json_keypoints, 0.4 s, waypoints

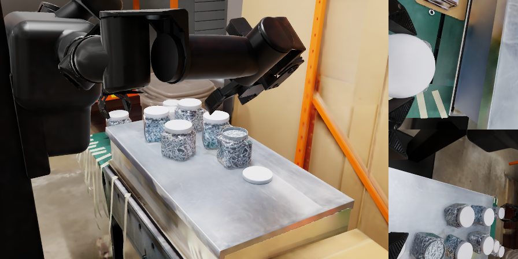R 293 -323 446, -11 68 -72, 99 17 0, 103. L 295 502 137, 9 -54 -84, -99 -16 0, 91. Camera -245 -1157 813, 44 81 -39, 88 -48 0
{"right": {"points": [306.3, -404.9, 533.3, 232.1, -333.6, 446.1, 353.4, -312.9, 446.6]}, "left": {"points": [284.3, 566.3, 237.6, 240.0, 492.9, 136.9, 349.5, 510.6, 137.0]}}

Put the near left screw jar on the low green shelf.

{"right": {"points": [306.2, -405.0, 533.1, 232.0, -333.7, 445.9, 353.3, -313.0, 446.4]}, "left": {"points": [280.2, 569.0, 210.6, 245.2, 496.7, 110.3, 335.5, 512.6, 109.3]}}
